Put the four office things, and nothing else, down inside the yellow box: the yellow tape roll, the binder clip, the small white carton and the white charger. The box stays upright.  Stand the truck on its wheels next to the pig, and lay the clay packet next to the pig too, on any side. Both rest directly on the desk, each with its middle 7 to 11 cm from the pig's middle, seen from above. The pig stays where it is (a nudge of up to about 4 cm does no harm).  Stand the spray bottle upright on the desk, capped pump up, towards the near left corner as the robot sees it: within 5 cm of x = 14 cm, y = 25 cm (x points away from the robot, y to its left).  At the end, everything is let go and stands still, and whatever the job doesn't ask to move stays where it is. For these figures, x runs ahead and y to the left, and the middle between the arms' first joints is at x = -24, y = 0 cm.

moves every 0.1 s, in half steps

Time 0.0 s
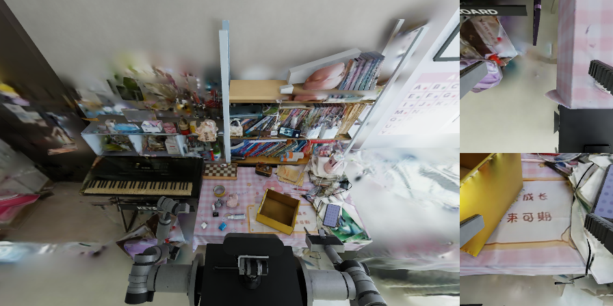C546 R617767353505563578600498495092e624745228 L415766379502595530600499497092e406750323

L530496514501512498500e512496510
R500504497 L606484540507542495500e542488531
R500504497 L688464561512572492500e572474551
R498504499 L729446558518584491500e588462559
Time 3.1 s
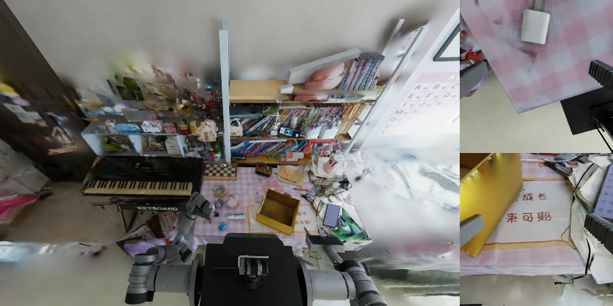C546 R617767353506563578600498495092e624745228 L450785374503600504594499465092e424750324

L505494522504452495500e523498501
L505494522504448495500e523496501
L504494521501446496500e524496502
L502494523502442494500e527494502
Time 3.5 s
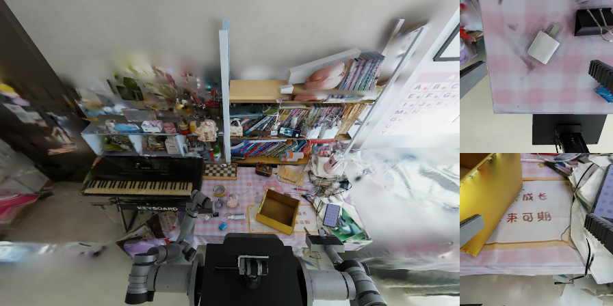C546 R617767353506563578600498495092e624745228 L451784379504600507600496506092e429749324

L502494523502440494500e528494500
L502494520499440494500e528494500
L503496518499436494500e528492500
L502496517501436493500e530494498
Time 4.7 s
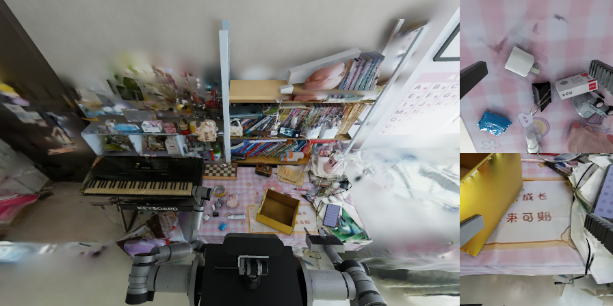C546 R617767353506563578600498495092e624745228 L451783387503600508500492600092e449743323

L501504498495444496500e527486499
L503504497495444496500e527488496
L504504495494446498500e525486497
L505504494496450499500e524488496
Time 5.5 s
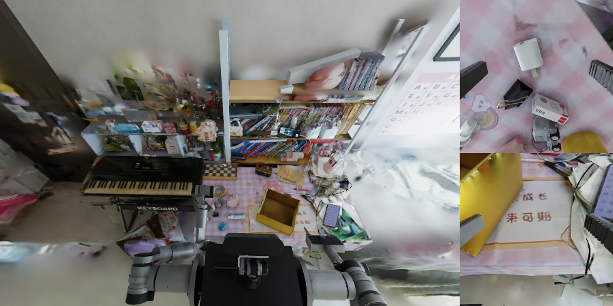C546 R617767353506563578600498495092e624745228 L452785384501600502433499575092e458739321

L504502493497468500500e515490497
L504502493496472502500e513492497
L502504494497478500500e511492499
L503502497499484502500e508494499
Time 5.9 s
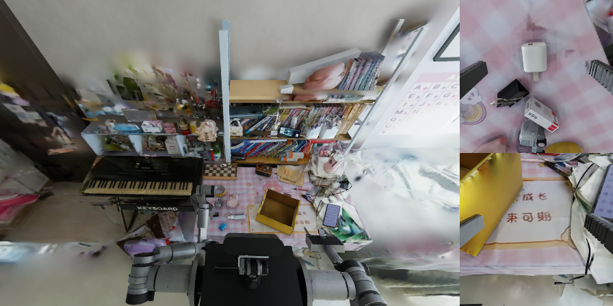C546 R617767353506563578600498495092e624745228 L453786383500600500418500557092e461737320

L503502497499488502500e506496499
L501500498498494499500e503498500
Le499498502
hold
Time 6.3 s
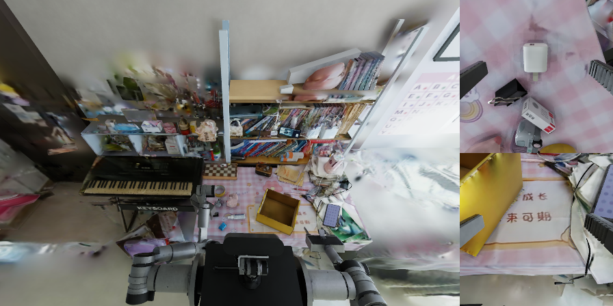C546 R617767353506563578600498495092e624745228 L453786382500600499416500554092e462736320

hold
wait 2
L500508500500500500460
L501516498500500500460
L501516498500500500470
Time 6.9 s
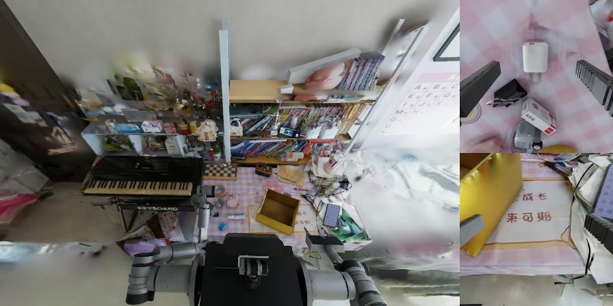C546 R617767353506563578600498495092e624745228 L453787383500600500416500554063e462737320

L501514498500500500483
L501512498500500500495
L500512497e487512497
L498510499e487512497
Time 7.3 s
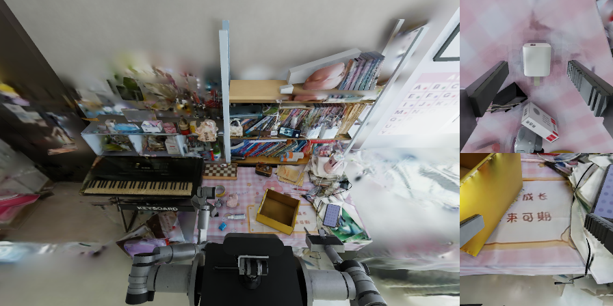C546 R617767353506563578600498495092e624745228 L453790383500600500416500554053e461738319

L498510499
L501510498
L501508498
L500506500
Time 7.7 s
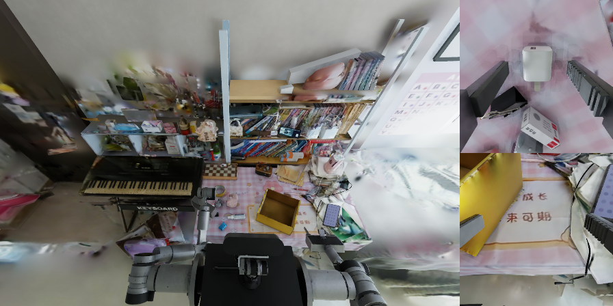C546 R617767353506563578600498495092e624745228 L453792382500600500416500554053e460739318

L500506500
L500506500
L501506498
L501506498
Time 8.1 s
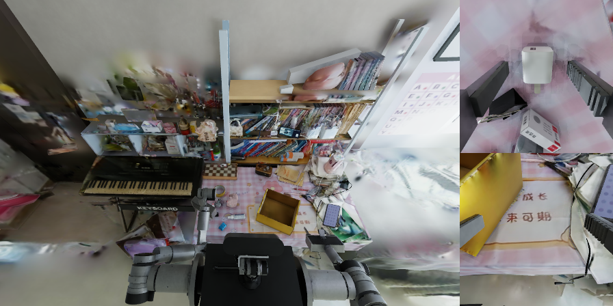C546 R617767353506563578600498495092e624745228 L453793382500600500416500554053e460739318

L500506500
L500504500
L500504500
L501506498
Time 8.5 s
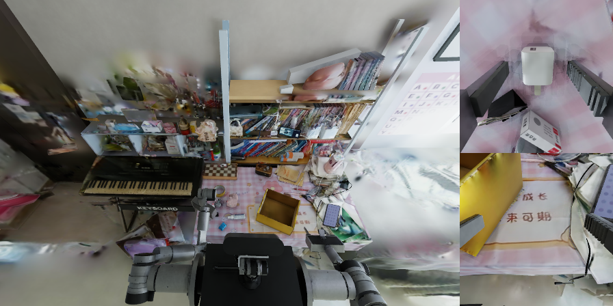C546 R617767353506563578600498495092e624745228 L453794382500600500416500554053e460740318

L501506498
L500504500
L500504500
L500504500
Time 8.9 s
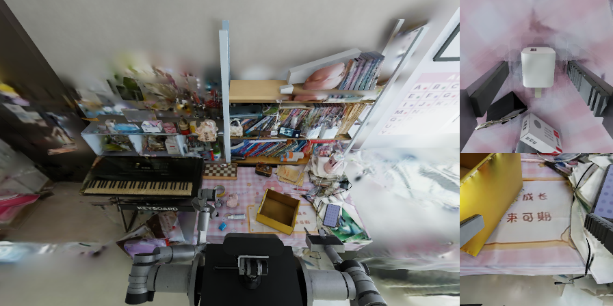C546 R617767353506563578600498495092e624745228 L453795382500600500416500554053e460740317

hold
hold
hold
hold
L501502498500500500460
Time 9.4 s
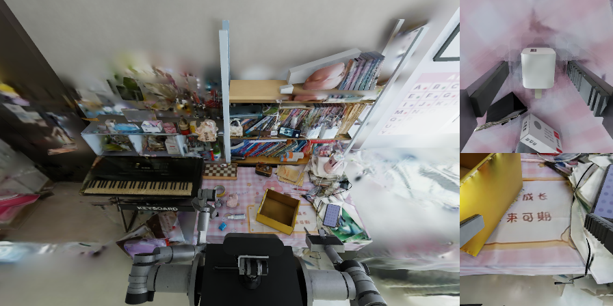C546 R617767353506563578600498495092e624745228 L453795382500600500416500554047e460740317

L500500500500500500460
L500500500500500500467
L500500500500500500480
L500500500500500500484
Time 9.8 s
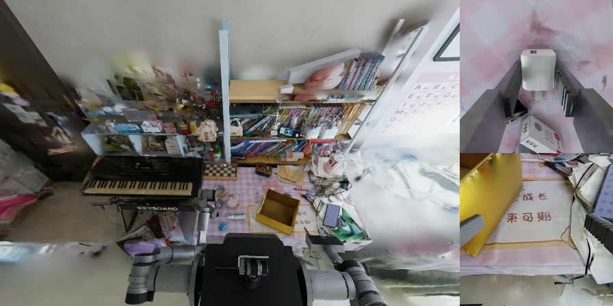C546 R617767353506563578600498495092e624745228 L453795382500600499416500554025e460740317

L500500500500500500484
L500500500500500500484
L500486500
L500472500
L500452500500484500490
L500436500500468500490
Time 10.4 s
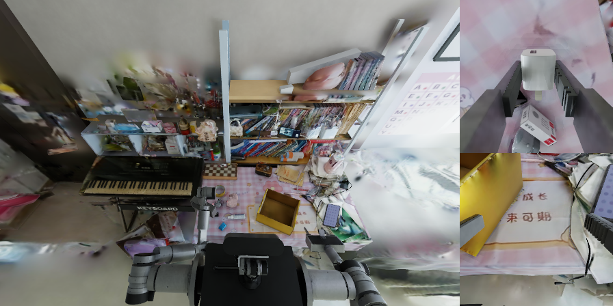C546 R617767353506563578600498495092e624745228 L453788381500600499411501546026e461738319

L502460501500480500490
L502490501
hold
hold
L500500500502502501490e500502497
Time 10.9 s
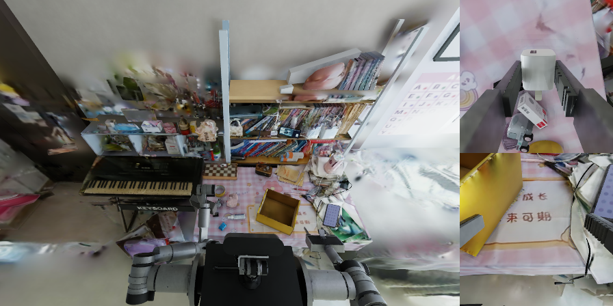C546 R617767353506563578600498495092e624745228 L453784382500600500409500542026e463736320

L503500503502506501490e498502499
L508498506501512498490e499500502
L511494509504518498490e499500502
L514492511504522498490e497500503
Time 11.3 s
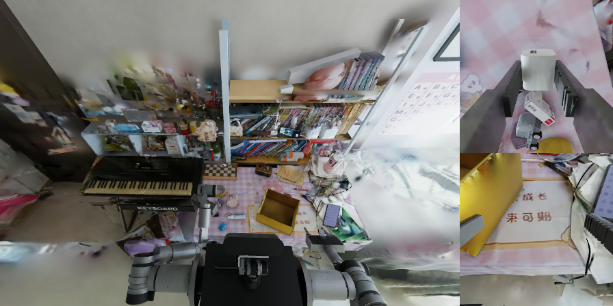C546 R617767353506563578600498495092e624745228 L455784383501600501414500551026e463736320

L517492514504528498490e496500505
L520492514506532499490e496500505
L524490515506536499490e496500505
L529490516506540499490e495500506
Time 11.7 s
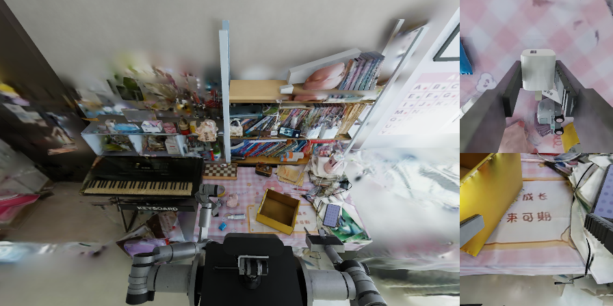C546 R617767353506563578600498495092e624745228 L460782386502600504430499571025e462736321

L530488517507544501490e495500506
L531486515507550501490e494500508
L534486515507552501490e494500508
L537486515507554501490e494500508
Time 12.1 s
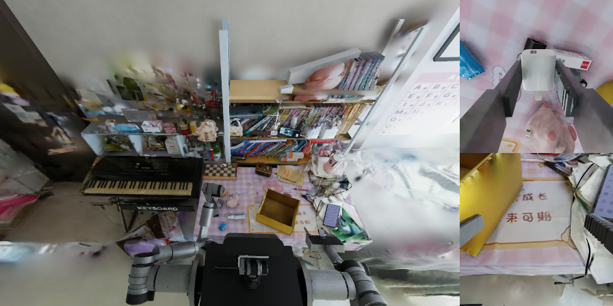C546 R617767353506563578600498495092e624745228 L467779389504600508462494593025e460736323

L538486513509558502490e494500508
L540488512509562502490e494500508
L541488507507564504490e494500508
L543488504509564505490e492500509
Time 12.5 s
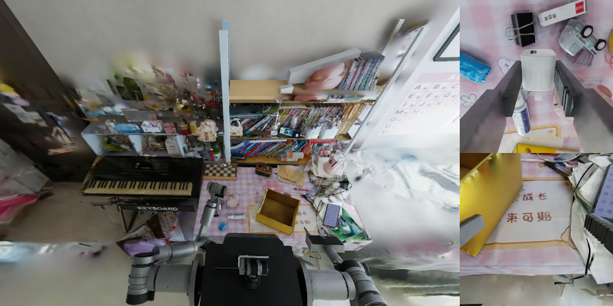C546 R617767353506563578600498495092e624745228 L475777391507599511504489599025e459736324

L544488503509566505490e494500508
L542490499508568506490e492498509
L542492496508568506490e492498509
L542494493508570506490e492498509
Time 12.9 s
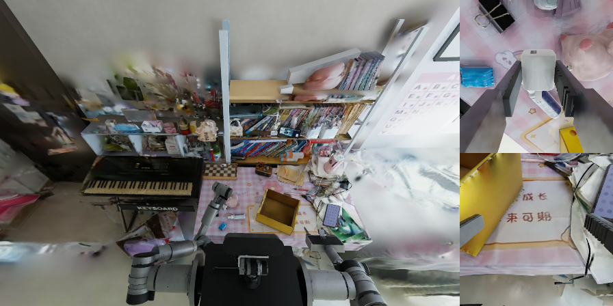C546 R617767353506563578600498495092e624745228 L485775391509599513560484579025e457735327

L542494490508570506490e492498509
L539496488506570508490e492498509
L538500485506570508490e492498509
L535502482506570508490e494498508
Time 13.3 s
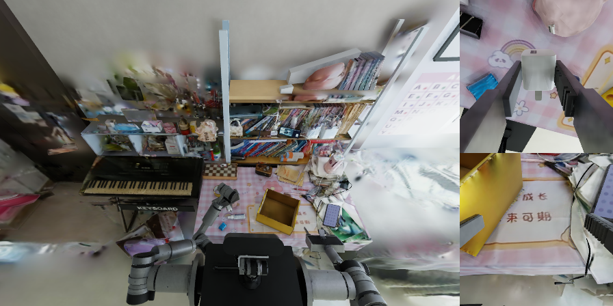C546 R617767353506563578600498495092e624745228 L494774388511599513593486535025e456735329

L533502478505570509490e494498508
L532504477504568508490e494498508
L529506477504566508490e494498508
L526508475504566508490e492500506
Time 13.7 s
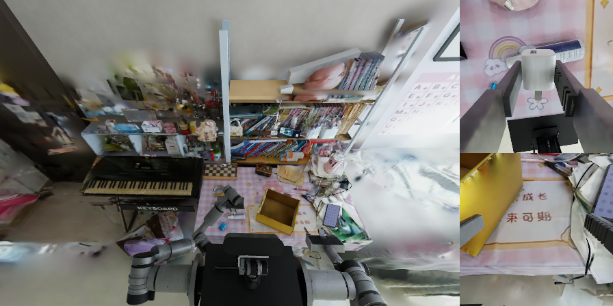C546 R617767353506563578600498495092e624745228 L500775383510599510598492482025e454734331

L523510472504564508490e492500506
L520510472504562508490e493500505
L517510473501560508490e495498506
L514512473499556507490e495496506
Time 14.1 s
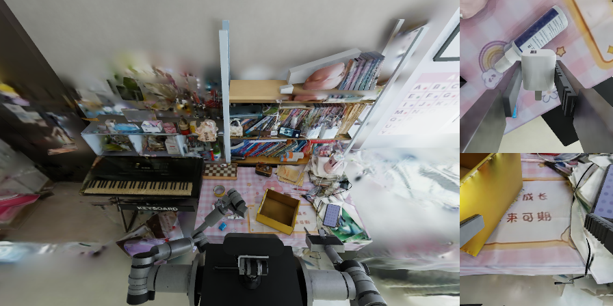C546 R617767353506563578600498495092e624745228 L504778377508599507579498439025e453734332

L513512472499554507490e495498506
L510514472499552507490e495500506
L507512475501548506490e495500503
L506512477499544504490e495500503
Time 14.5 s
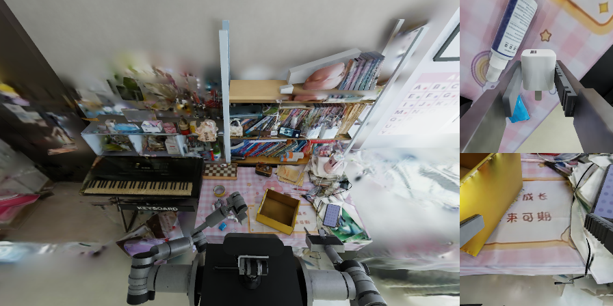C546 R617767353506563578600498495092e624745228 L506780371505600504550501413025e452734333

L505512478498540506490e496498505
L502512478498536506490e497498503
L502510481499532504490e497500503
L503508484499528504490e497500503
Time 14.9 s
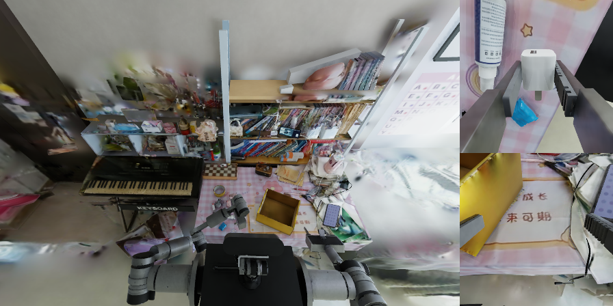C546 R617767353506563578600498495092e624745228 L507783367502600501525501403025e451733334

L501508486497522503490e499500502
L500506490499518502490e497502500
L499504492499512502490e497502500
L499502494500506500490e498500499
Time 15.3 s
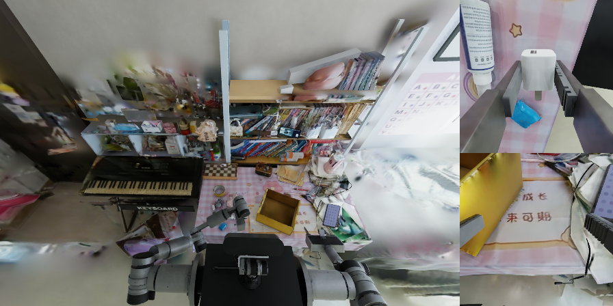C546 R617767353506563578600498495092e624745228 L506784365501600500515500401025e451733334

Le498502499
hold
hold
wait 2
L501510498
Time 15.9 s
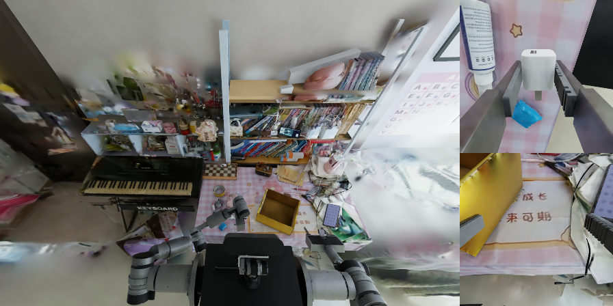C546 R617767353506563578600498495092e624745228 L507784365501600501514500401025e451733334

L500518500
L500518500
L500516500e510510485
L500516500e512510482
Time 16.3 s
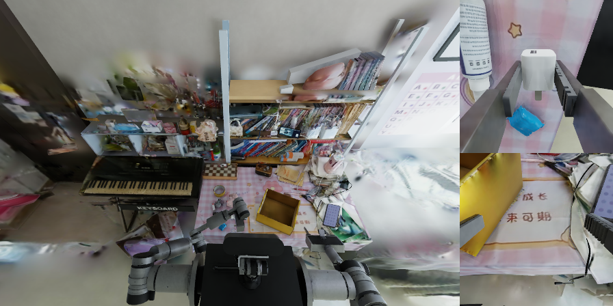C546 R617767353506563578600498495092e624745228 L506788366501600501513500401025e451735333

L501514498
L501512498
L500510500
L500510500
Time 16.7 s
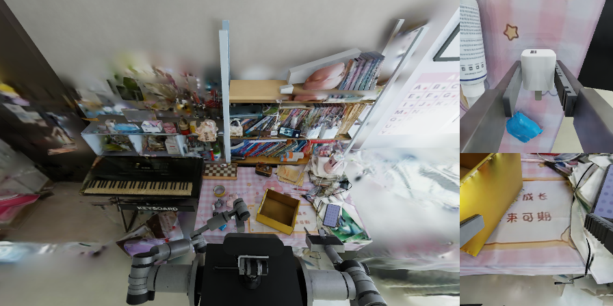C546 R617767353506563578600498495092e624745228 L507790365501600500513500401025e451736331

L500508500e510506488
L500508500e511506486
L501508498
L501506498
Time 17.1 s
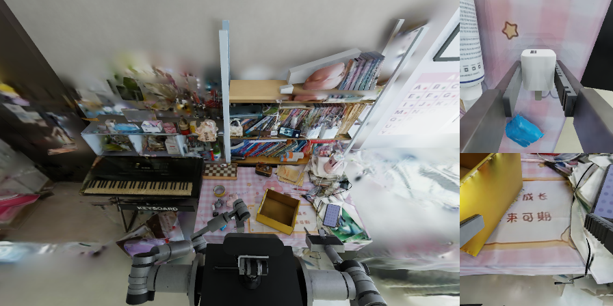C546 R617767353506563578600498495092e624745228 L506792365501600500513500401025e452737329

L500506500
L500506500
L500504500
L500504500
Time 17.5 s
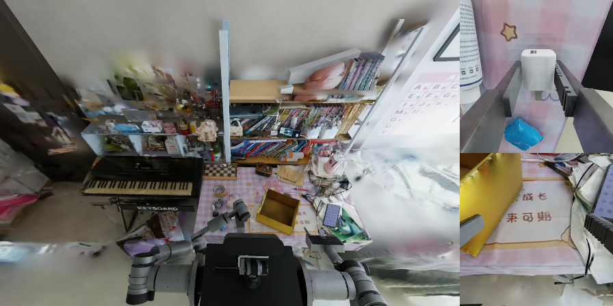C546 R617767353506563578600498495092e624745228 L507792365501600500513500401025e452738329

L500506500e509504489
L500506500e509504489
L501504498
L500504500
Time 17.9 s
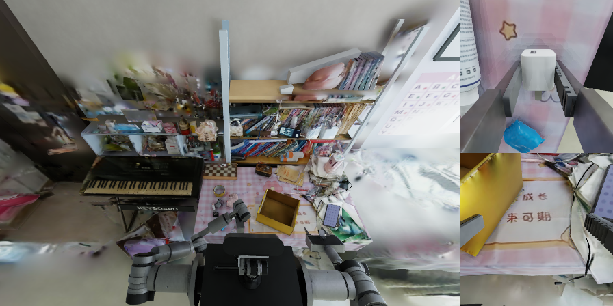C546 R617767353506563578600498495092e624745228 L506794365501600500513500401025e452738328

L500504500
L500504500
L500504500
L500504500
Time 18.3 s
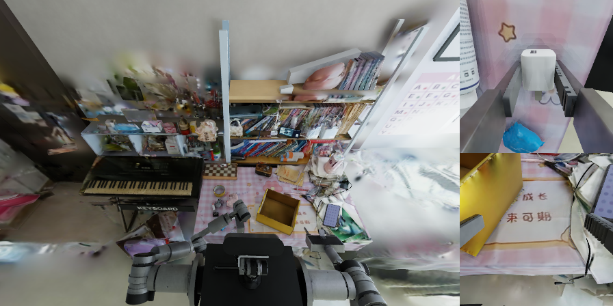C546 R617767353506563578600498495092e624745228 L507794365501600500513500401025e452739328

hold
hold
hold
hold
L498500499500500500517
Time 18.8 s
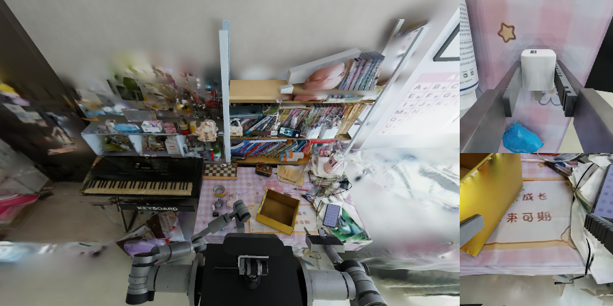C546 R617767353506563577600498495092e624745228 L507795365501600500513500401028e452739328

L500500500500500500517
L500500500500500500511
hold
L500482500
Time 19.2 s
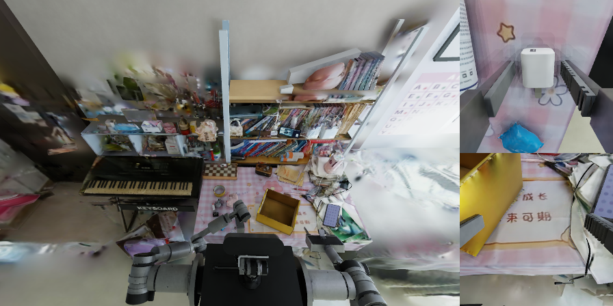C546 R617767353506563577600498495092e624745228 L506794365501600500513500401041e452739328

L500466500
L493444515502486494500
L488424531509472486500
L480422550510468485500
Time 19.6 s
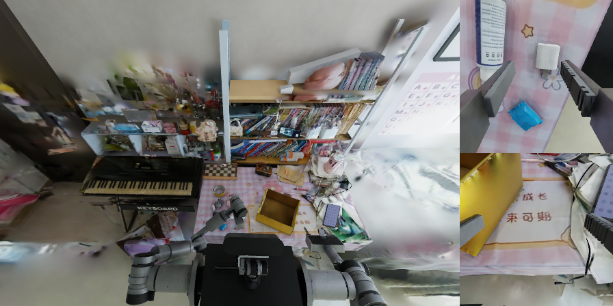C546 R617767353506563577600498495092e624745228 L505781370508600504527502404041e452737329

L471426564508468484500
L471436567510468485500
L474446564510468485500
L485470534505482491500
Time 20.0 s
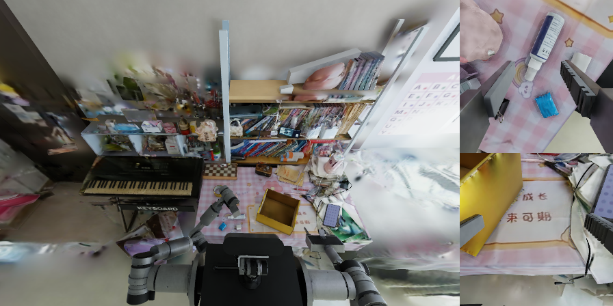C546 R617767353506563577600498495092e624745228 L500769382517598513547504412041e450735333

L496494507
hold
hold
hold
L495506516501496498500e492502504
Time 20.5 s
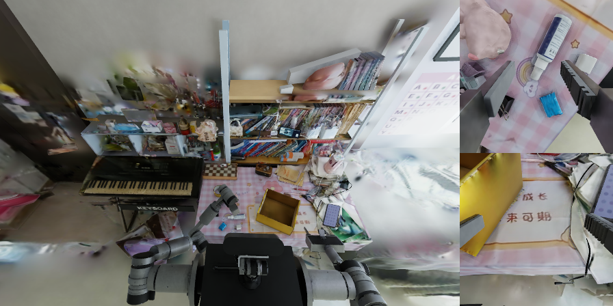C546 R617767353506563577600498495092e624745228 L499768384517598515550505413041e449735334

L478518562504484493500e473502514
L453530611507470485500e453500523
L429532644510462482500e440500526
L411526650511460480500e439494528
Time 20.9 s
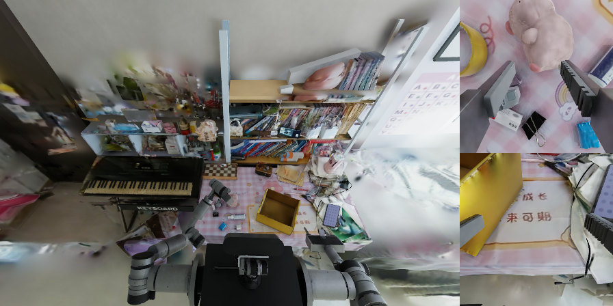C546 R617767353506563577600498495092e624745228 L487774409523594524568502427041e440735338

L412512630512464482500e445494523
L439504584509476489500e465496515
L475502531504490498500e486498507
L496500505
